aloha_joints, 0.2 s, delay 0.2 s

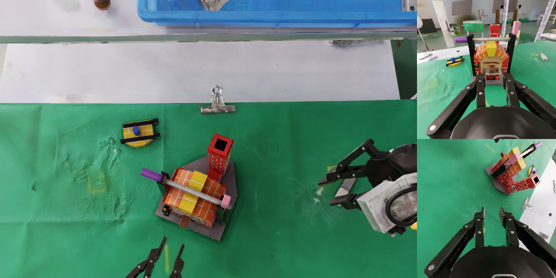R joints 115 -43 -76 57 -68 -89 -27, 411 -181 197, 1 52 -86, 78 54 33, 31. L joints 0 66 45 -81 -41 47 123, 327 75 91, 92 -34 -18, -34 -94 0, 29. Camera 249 10 891, 33 1 -94, 2 -100 0
[0.005, 1.155, 0.777, -1.407, -0.718, 0.824, 2.146, 0.29, 2.016, -0.752, -1.332, 1.000, -1.180, -1.560, -0.475, 0.32]

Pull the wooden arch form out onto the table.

[0.005, 1.155, 0.776, -1.409, -0.718, 0.824, 2.146, 0.31, 2.069, -0.791, -1.381, 1.004, -1.210, -1.576, -0.644, 0.32]
